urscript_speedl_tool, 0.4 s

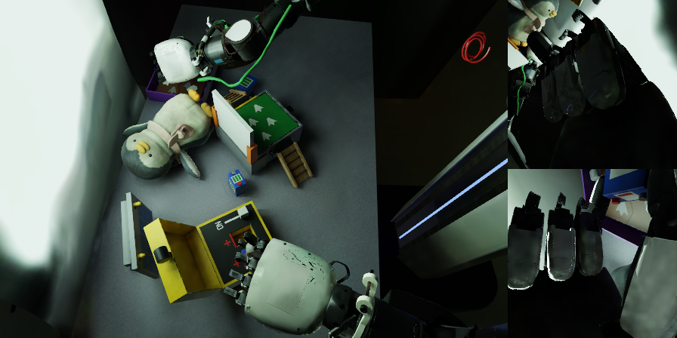R -167 618 612, -4 97 25, 99 1 15, 39, tips 41 104 70, 45 41 75, 24 75 5, 38 73 -10, 51 70 -25. L 26 490 98, -6 67 74, -93 -31 21, 35, tips 34 -99 76, 37 -39 78, 22 -73 12, 37 -72 -1, 51 -71 -14. Camera 678, 0 89 46, 100 0 0

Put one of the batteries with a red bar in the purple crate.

speedl(in_tool([-0.004, 0.000, 0.014, 0.00, 0.00, 0.00]), a=5) # right
rq_move(255) # right
set_thumb([0.000, 0.000, 0.000]) # right
set_index([0.000, 0.000, 0.000]) # right
set_middle([0.000, 0.000, 0.000]) # right
set_ring([0.000, 0.000, 0.000]) # right
set_little([0.000, 0.000, 0.000]) # right
speedl(in_tool([0.000, 0.000, 0.000, 0.00, 0.00, 0.00]), a=5) # left
rq_move(147) # left
set_thumb([0.000, 0.000, 0.000]) # left
set_index([0.000, 0.000, 0.000]) # left
set_middle([0.000, 0.000, 0.000]) # left
set_ring([0.000, 0.000, 0.000]) # left
set_little([0.000, 0.000, 0.000]) # left
